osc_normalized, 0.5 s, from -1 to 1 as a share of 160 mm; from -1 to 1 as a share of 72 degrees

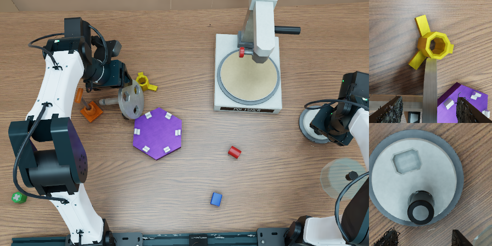R 290 -360 71, 16 -15 -98, -63 -78 2, 41. L 431 204 107, 17 -42 -89, -12 -91 40, 44. Camera 26 45 903, 33 -1 -94, -3 -100 1

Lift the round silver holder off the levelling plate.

[-0.002, 0.006, 0.000, 0.001, -0.002, 0.001, 0.05, 0.001, 0.001, 0.005, 0.000, -0.002, -0.005, 0.00]
